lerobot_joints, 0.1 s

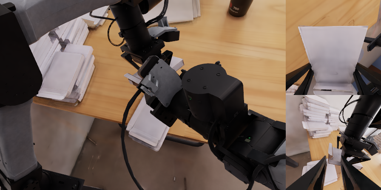R joints 56 87 46 18 1 -17, 258 62 175, 54 75 -40, 84 -46 28, 36. L joints -26 123 108 -81 24 10, 326 76 114, -26 -33 -91, -51 -75 42, 86. Camera 40 -10 558, 43 19 -88, 23 -97 -10
{"right_j1.pos": 55.6, "right_j2.pos": 86.9, "right_j3.pos": 45.6, "right_j4.pos": 18.2, "right_j5.pos": 1.5, "right_j6.pos": -17.4, "right_grip.pos": 37, "left_j1.pos": -25.9, "left_j2.pos": 123.0, "left_j3.pos": 108.2, "left_j4.pos": -80.6, "left_j5.pos": 24.2, "left_j6.pos": 9.6, "left_grip.pos": 88}

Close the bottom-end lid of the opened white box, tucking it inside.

{"right_j1.pos": 55.4, "right_j2.pos": 88.5, "right_j3.pos": 45.3, "right_j4.pos": 17.8, "right_j5.pos": -0.9, "right_j6.pos": -17.4, "right_grip.pos": 36, "left_j1.pos": -25.9, "left_j2.pos": 123.0, "left_j3.pos": 108.2, "left_j4.pos": -80.6, "left_j5.pos": 24.2, "left_j6.pos": 9.6, "left_grip.pos": 85}
